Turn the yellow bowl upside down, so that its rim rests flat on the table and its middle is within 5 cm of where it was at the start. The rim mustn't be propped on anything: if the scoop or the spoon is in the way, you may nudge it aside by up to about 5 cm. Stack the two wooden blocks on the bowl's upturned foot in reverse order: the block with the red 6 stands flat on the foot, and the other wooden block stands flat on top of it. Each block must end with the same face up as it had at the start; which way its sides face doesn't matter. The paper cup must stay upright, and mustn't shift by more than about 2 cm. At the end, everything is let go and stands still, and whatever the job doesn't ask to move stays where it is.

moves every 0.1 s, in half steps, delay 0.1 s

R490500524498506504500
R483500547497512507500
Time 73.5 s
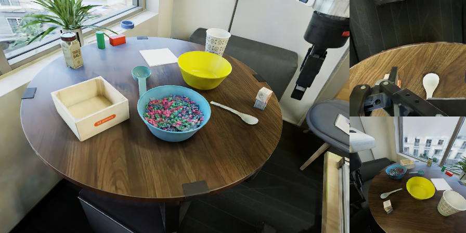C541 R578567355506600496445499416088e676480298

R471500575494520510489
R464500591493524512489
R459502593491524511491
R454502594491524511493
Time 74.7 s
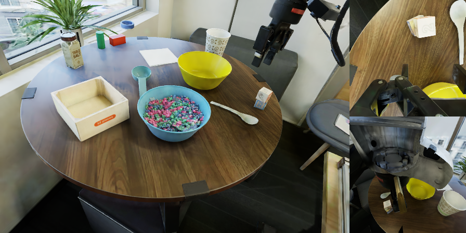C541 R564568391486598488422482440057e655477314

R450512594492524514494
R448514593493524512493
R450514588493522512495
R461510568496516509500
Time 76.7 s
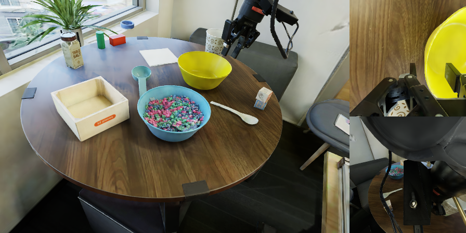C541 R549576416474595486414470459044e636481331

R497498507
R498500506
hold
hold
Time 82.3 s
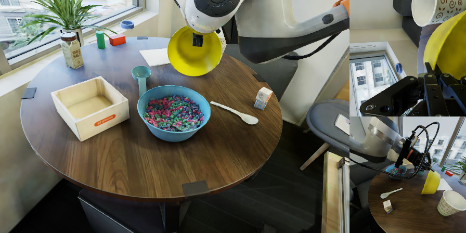C541 R519555418502539592503592461004e623484321

R493478491547470511496
R498486490547470513495
R500492489546470515495
R506498490545472517495
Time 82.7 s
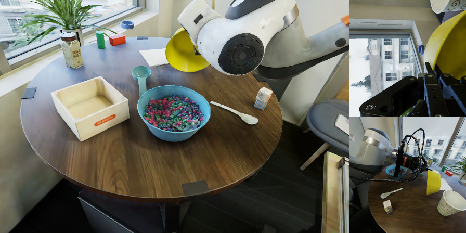C541 R518555415484516597506599484004e625483320

R510504491542476518495
R509502495532482516495
R507504499526486515495
R504504502520490515496
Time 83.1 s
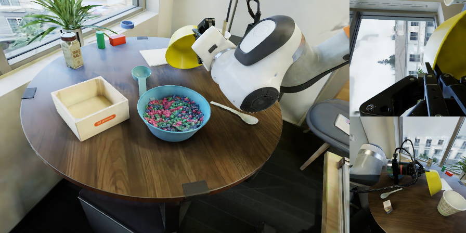C541 R519557413471499596503600502004e626482320

R502506505518490514495
R500508506518490514495
R498512506518490514495
R495512507516492513496
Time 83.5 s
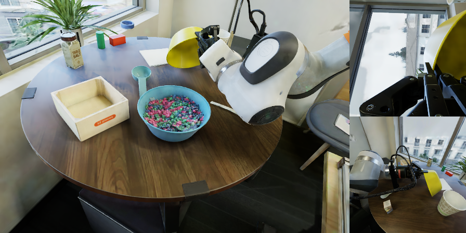C541 R521558411466490594499600510004e625483320

R492510510513494510495
R488506512510496508495
R488502514505498509495
R488502514503498508495
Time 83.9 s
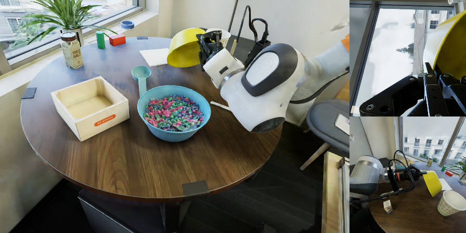C541 R521559411465486593497599514004e624483320

R488502514503498508495
R486500514504500506495
R485498509
R486498507
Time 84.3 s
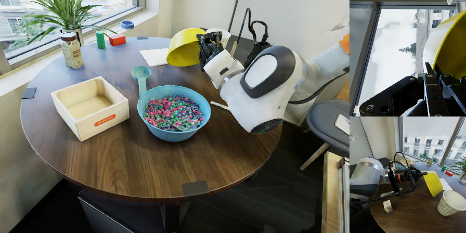C541 R522560411465485592495599515004e623484320

R486496507
R489496506
R490496504
R493496501
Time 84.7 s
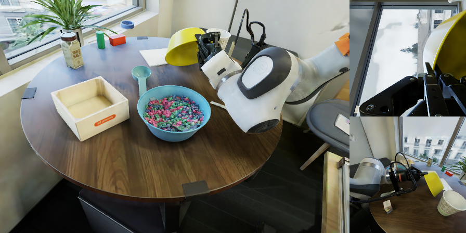C541 R521560412465484592495599515004e621484320

R495496502
R496496500
R497496501
hold
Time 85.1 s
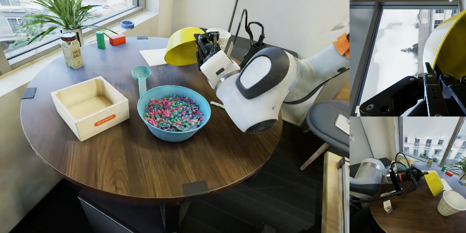C541 R520560413465483592494599516004e621485320

hold
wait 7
R503502493491500496514
R506504485483500493508
R511512474470500488525
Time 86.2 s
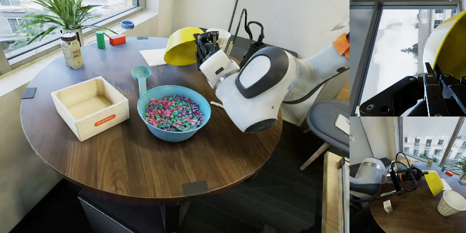C541 R519561412465487593494599512013e622484320

R518504466466500483516
R521504465462500482532
R525500467465498481523
R526502474466498482532
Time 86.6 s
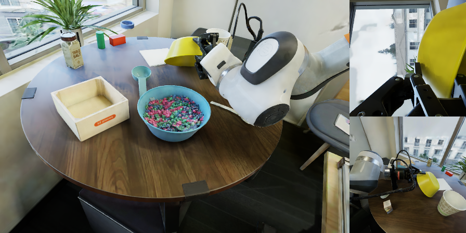C541 R519566407464508593500600491040e627482319

R527508481469500481524
R528516490471500481532
R525520497475500483524
R522528500476500484522
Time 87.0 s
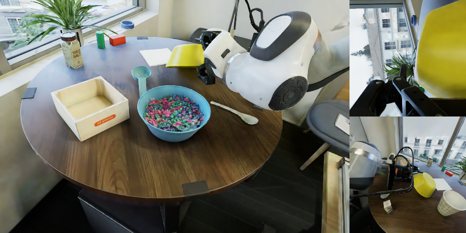C541 R521570404465527590507596474074e632480319

R518536503478500484514
R517540501482498486505
R515544500486498486500
R514544504492500488500
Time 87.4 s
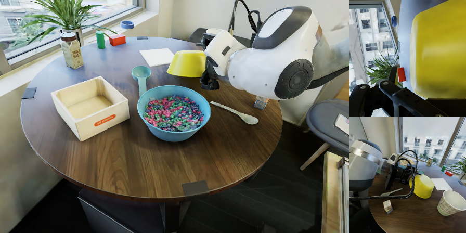C541 R522576402466539585511592462088e632480320

R514542504496500490500
R515536495486500486500
R519530486475500483500
R521518481471498481500
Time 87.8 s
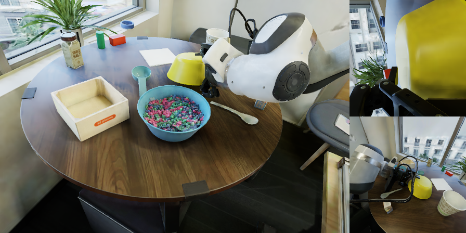C541 R523584400468548582514588454088e631481320

R520504482475498483500
R524494484482496486500
R523490492489496489500
R525490493495496491500
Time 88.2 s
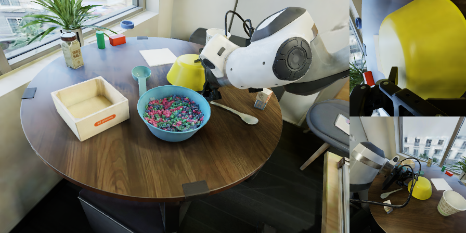C541 R523586396471559575518581444088e632480320

R529494493497498492500
R531496489497498492500
R532496485497498492500
R533494483497498492500
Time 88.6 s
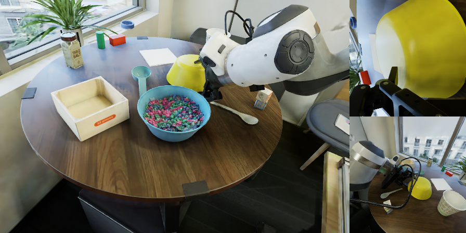C541 R524586394471562573519578441088e633480320

R531492487499498491500
R528490490501496492500
R525492491503496493500
R525492493503496493500
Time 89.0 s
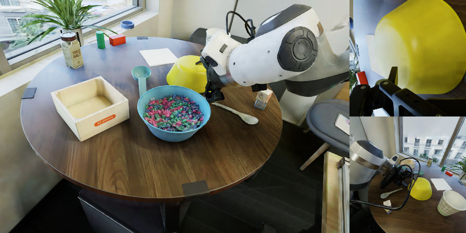C541 R524586393471563572520578440088e634480320

R524492495503498493500
R523492497503498493500
R522492498
R519492501
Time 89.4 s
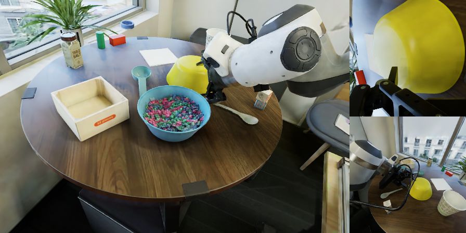C541 R526586392471564572522577440088e635479320

R515494506
R508496506
R502500505
hold
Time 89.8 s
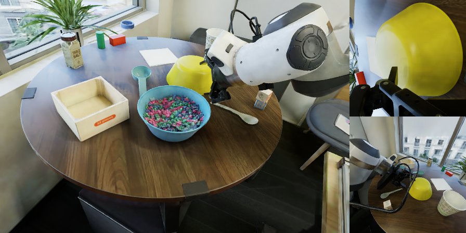C541 R528585392472563572523577441088e637479319

R497502503
R496502500
R495502502
R495502502
R495502502
R495502502
R495502502
R495502502
R498490499495506502500
R500476496488514504500
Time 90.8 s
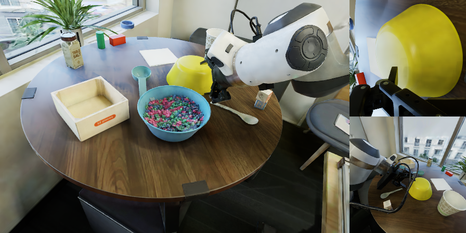C541 R528585392473564572522577440088e637479319

R506456492481524505500
R512436486474530506500
R526426480471534507500
R536422476470534509500
